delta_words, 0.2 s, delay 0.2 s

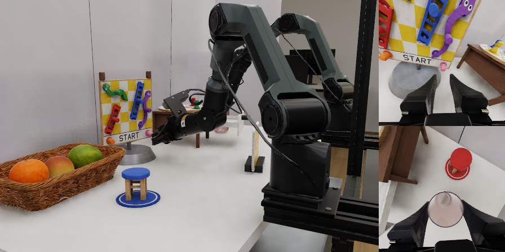R 128 193 1394, -36 93 -1, -6 -1 100, 68. L -90 211 1025, -66 33 68, 63 -25 74, 29. Camera 282, 0 18 98, 100 0 0

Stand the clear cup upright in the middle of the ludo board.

R up 36 near 2 tipaway 0 close 5 L right 0 open 1
